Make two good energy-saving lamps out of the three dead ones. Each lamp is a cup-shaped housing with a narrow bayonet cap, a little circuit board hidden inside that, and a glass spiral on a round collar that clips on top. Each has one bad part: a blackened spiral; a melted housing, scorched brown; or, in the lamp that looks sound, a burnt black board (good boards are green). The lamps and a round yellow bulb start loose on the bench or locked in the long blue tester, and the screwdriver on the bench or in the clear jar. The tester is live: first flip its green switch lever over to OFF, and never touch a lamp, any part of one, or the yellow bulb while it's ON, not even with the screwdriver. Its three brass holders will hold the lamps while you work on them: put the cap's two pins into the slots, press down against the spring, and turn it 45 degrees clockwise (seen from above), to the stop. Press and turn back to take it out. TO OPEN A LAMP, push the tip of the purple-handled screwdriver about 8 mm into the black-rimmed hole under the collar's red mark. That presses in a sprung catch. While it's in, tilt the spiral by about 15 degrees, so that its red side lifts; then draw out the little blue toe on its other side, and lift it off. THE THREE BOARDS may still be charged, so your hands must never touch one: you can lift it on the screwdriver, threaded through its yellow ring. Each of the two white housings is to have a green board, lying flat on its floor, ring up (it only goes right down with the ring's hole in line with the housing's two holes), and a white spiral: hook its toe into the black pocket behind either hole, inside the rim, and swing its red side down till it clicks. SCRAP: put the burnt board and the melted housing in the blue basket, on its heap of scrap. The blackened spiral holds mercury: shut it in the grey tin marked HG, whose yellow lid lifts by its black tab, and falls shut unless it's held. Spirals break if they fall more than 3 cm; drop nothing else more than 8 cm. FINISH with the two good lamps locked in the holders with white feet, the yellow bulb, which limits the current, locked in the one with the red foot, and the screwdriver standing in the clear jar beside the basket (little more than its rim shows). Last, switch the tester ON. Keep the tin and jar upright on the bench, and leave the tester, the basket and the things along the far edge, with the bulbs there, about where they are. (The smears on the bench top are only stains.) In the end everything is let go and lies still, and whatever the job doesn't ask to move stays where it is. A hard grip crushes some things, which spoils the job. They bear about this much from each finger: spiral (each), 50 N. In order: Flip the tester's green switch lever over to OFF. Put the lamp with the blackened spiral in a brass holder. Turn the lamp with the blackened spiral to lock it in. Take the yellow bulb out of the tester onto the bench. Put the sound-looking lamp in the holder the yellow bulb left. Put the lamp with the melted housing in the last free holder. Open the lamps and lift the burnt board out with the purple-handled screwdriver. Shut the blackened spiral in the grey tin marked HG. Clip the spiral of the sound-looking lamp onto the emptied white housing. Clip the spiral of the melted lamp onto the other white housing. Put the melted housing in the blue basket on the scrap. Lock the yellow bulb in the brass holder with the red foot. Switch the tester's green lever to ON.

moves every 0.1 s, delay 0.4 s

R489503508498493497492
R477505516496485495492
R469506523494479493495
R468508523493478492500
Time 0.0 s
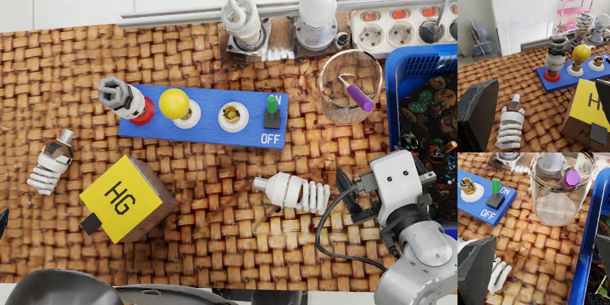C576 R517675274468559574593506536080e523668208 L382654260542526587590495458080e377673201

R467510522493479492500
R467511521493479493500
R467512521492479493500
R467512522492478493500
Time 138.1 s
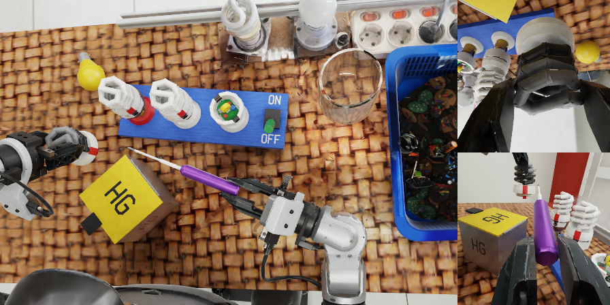C576 R465673264407494537538488592018e506681200 L406666282523589540406510532052e371626231

R484491493498491500490 L486511499500496506490
R489494495499494500490 L492508498500499505490
R489495495498494499490 L497506498499500503490
R488494494497492497490 L501503498
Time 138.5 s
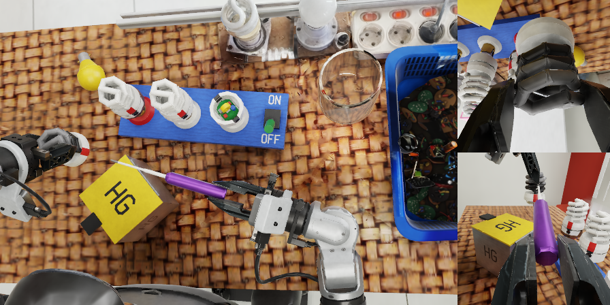C576 R460670262404495528529489595018e508681203 L401668281516590541404505527052e371627229

R485493493497489496490 L502503498
R484494492496489497490 L503503498
R488496494497492498490 L503503498
R488498494496491496490 L503501499
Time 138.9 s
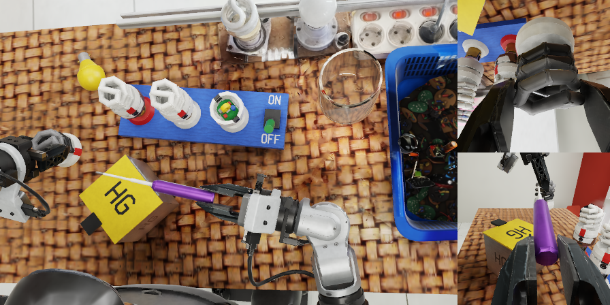C576 R456668260402496521521491597018e509681206 L397670282511590542403500524052e370628228

R487498494496489494490 L503500500
R486498493495488493490
R490499494496492495490
R491501494496492494490
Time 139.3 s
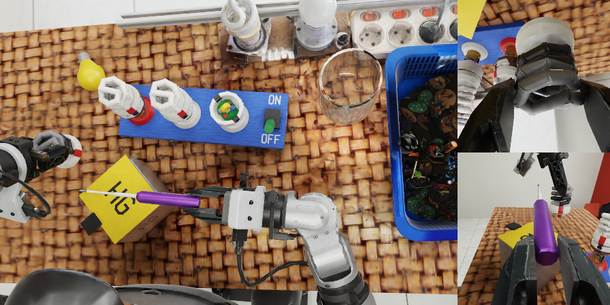C576 R452665258401499511511493599018e512680211 L397671281510591541403500524052e370628228

R491501495497492492490
R490501495498491491490
R492502495497493492490
R493503495498495491490
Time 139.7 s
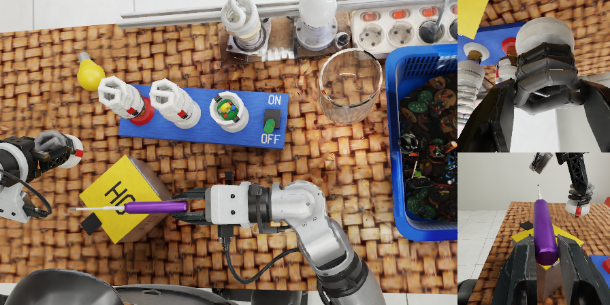C576 R448664256400506497497498600018e514678219 L398671281510591541403500524052e370628229

R494504496499496490490
R494503496500496490490
R495503497500497490490
R496503498500497491490e504486516
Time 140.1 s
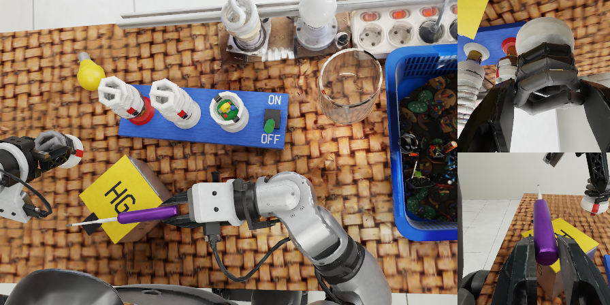C576 R445664254402515487487500599018e514676226 L398671281510591541403500525052e370628229

R497504499500499491490e505486514
R498503499501500491490
R498503499501500491490
R498503499502500491490
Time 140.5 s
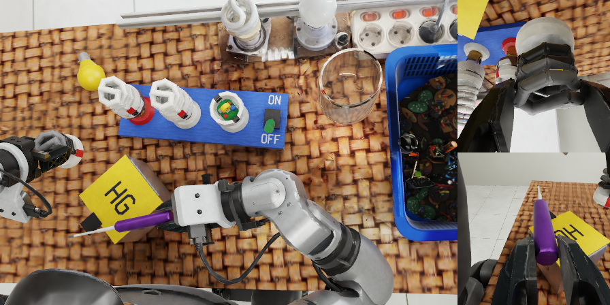C576 R442665252405526482482502598018e515672232 L398671281510591541403500525052e370628229

R499503500502501491490
R499503501502501493490
R500503502502501492490
R499503502503502491490
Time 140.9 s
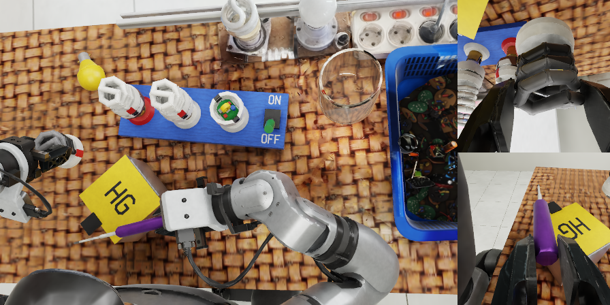C576 R442666250408534481480503598018e516669236 L398671281510591541403500525052e370628229

R499503501503502490490
R499503501502502491490e498483515
R499502502502502491490e499480515
R499501502501501493490
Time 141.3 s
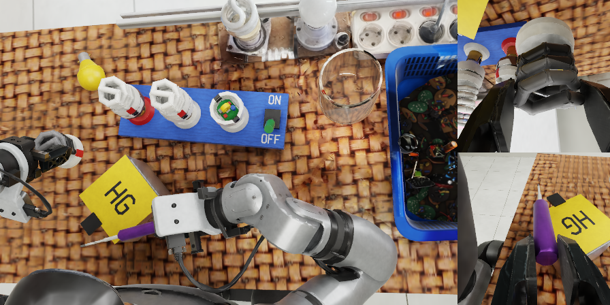C576 R441667249412544481480502598018e515666241 L398671281510591541403500525052e370628229

R499500503500501497490
R500500506
R500498507
R500498507
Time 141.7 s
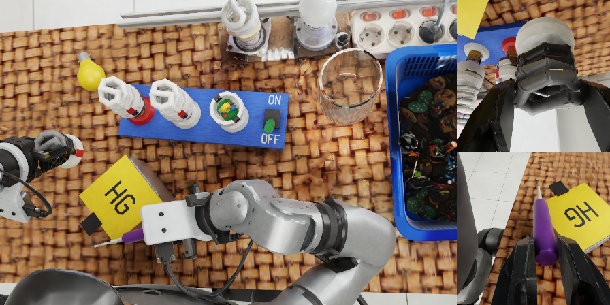C576 R440668247418554482479501598018e514661246 L398671281510591541403500525052e370628229

R500498507
R500498506
R500498505
R500498503
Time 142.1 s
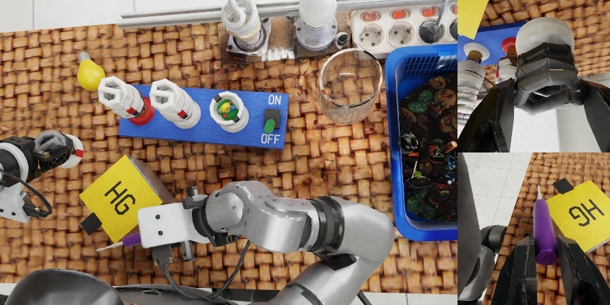C576 R440669247419556481479502598018e514660247 L398671281510591541403500525052e370628229

R500499502
hold
hold
hold
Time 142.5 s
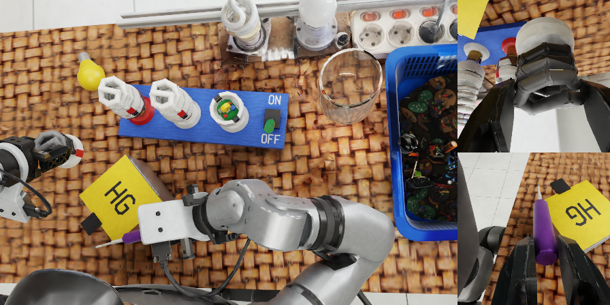C576 R440668248419555482480502598018e514660247 L398671281510591541403500525052e370628229

R498504501
R496507502
R494510501
R493511499
R493511500e500503498
R492511500e500502498
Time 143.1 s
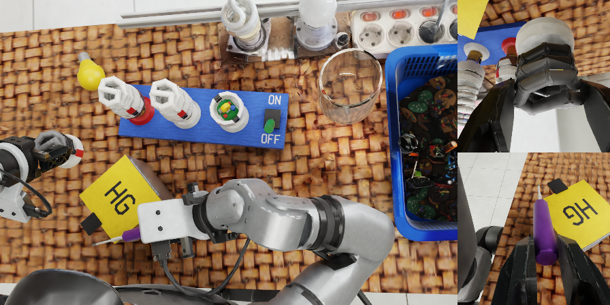C576 R440669249419556484481501598018e513660247 L398671281510591541403500525052e370628229

R492507503
R492504505
R491501506
R492500506
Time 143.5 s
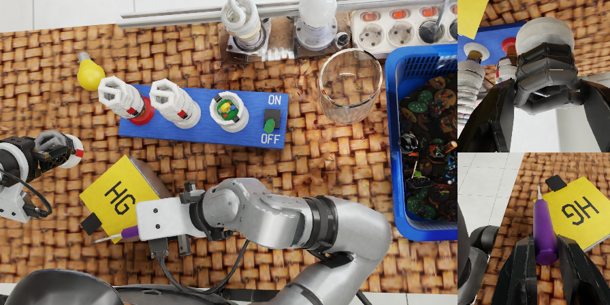C576 R438672249419556483481501598018e513661247 L398671281510591541403500525052e370628229

R494496505500500504490
R498494504500502506490
R503488501499503511490
R507483501500505515490
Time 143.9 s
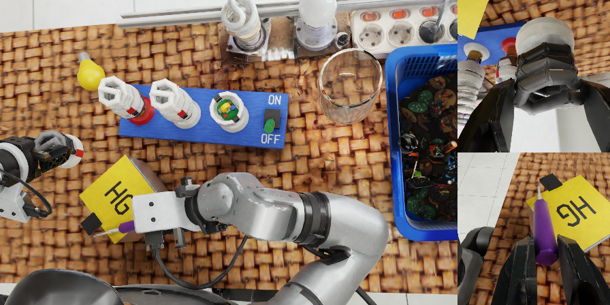C576 R436674252419556484482502598018e512661248 L398671281510591541403500525052e370628229

R511480501501506517490
R512479502502505517490e520505468
R513480504503505517490e518504467
R514481505503505518490
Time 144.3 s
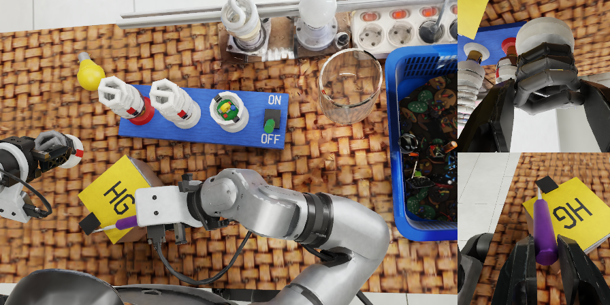C576 R437673252415550484485505599018e513663245 L398671281510591541403500525052e370628229

R515483506503506518490
R517485507503506518490
R518488509504506517490
R519490510504506517490
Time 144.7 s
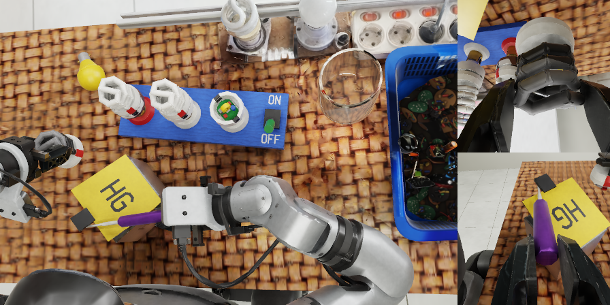C576 R441669253408537489490505599018e519665235 L398671281510591541403500525052e370628229

R518493510504506515490
R516495509503506513490
R513497507503504511490
R508498504502503507490
